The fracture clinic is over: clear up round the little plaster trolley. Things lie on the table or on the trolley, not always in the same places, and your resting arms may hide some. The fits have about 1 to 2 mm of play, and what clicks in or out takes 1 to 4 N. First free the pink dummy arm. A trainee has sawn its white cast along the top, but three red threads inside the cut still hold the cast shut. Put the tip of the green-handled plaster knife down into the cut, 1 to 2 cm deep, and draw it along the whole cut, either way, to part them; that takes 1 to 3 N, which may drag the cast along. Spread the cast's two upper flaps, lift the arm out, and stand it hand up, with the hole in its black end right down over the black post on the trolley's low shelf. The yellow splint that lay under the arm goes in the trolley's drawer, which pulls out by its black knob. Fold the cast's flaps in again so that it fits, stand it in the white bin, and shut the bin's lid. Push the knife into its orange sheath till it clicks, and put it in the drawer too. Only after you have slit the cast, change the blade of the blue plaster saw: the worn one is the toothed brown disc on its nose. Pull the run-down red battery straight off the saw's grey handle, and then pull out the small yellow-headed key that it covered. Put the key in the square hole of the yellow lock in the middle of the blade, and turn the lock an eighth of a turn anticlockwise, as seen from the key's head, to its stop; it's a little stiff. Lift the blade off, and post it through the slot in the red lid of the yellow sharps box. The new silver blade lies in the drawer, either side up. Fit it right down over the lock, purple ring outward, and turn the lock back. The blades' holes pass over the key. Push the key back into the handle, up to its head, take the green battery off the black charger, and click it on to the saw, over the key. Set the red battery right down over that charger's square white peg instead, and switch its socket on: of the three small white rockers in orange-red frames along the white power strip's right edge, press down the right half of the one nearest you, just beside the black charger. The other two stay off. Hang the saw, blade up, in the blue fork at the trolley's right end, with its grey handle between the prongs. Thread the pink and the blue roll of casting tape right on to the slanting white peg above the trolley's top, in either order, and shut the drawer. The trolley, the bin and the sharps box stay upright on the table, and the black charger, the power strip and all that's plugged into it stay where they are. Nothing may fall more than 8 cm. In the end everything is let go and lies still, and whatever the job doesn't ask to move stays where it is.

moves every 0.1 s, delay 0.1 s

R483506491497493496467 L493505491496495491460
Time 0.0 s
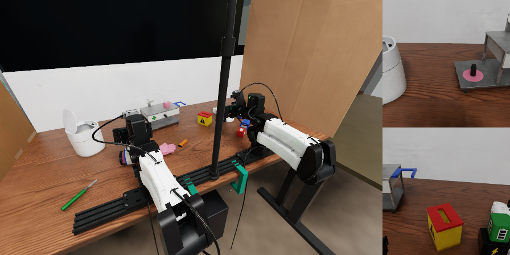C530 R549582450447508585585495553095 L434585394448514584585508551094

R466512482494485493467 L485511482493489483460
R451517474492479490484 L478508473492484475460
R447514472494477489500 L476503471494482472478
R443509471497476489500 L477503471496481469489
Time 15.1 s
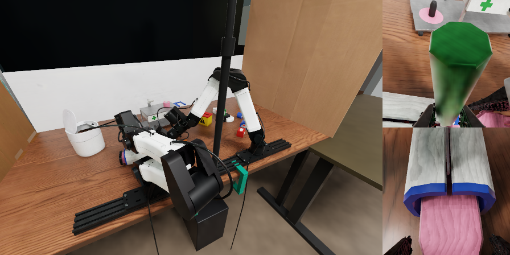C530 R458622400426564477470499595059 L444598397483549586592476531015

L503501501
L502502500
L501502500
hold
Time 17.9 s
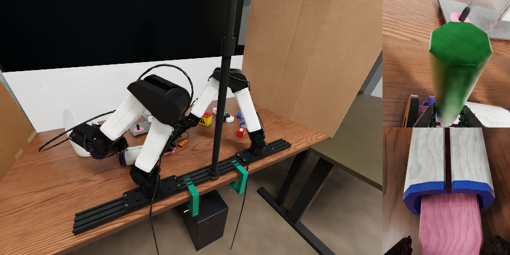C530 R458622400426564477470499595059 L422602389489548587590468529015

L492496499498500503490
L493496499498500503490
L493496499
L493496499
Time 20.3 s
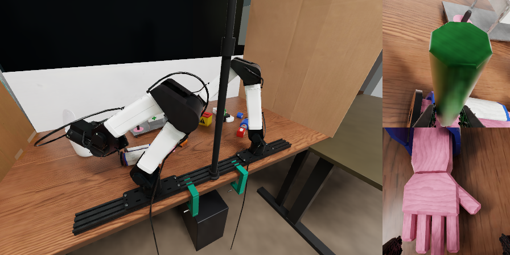C530 R478614415442576471461505592074 L426597384485550585588468535015

R542502551511455502468 L523505481502498503490
R535508543510459504484 L518507489501500504490
R525509536510464507500 L513506498501503506490
R512507520507475508500 L509510515501506505490
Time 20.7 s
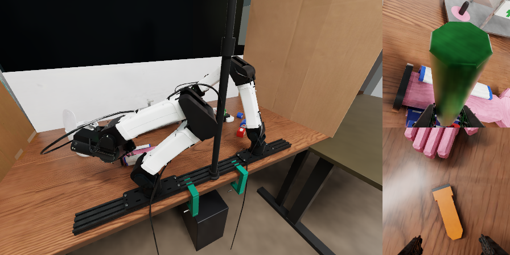C530 R494614431462582457432507573043 L432597379481550584586467539015

R504506510505484506500 L505514528501508502490
R496514497502491504500 L504516530501505495490
R490523490500495502500 L502519523499500488490
R493523489 L501520513497497487490
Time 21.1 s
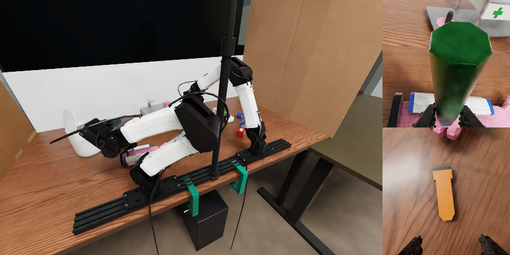C530 R495615435463583457421497562043 L432596388485545588594477527015

R501519485496498497500 L501518507497497490490
R504514489496500497500 L499512508497498494490
R503512492497500497500 L498508513498500496490
R503511491496500497500 L496504517498501497490
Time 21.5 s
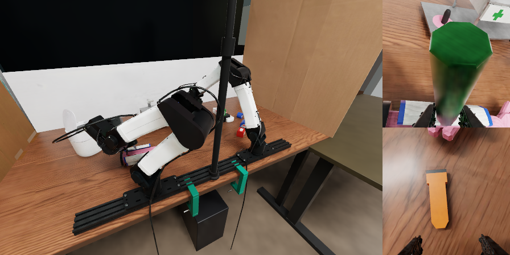C530 R494617434463583457420495560043 L431598393490546588592471526015

R503511491496500497500 L494498519498502498490
R503510492497500497500 L490494522498502500490
R502506495 L488493524499502501490
R500502498 L488497524500502501490
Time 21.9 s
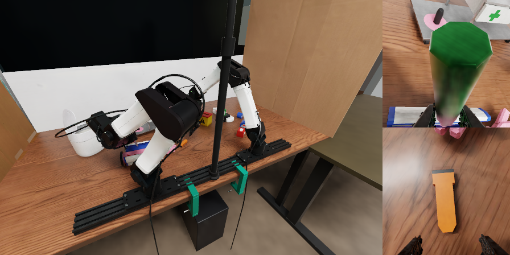C530 R494620432466583456420499560043 L430598400496548588592467522015

L489501523499502501490
L493503514
L495501507
L496492496500497502490
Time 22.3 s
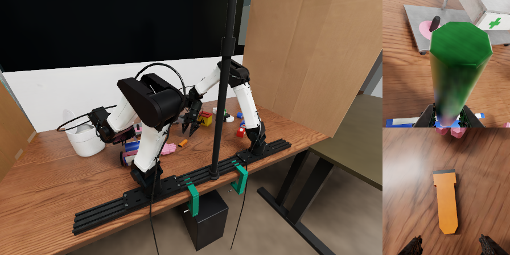C530 R494620432466583455420499560043 L428598406500549587592467518015

L497485490500496503490
L499472486501495503490
L497461486502495505490
L496469492503497506490
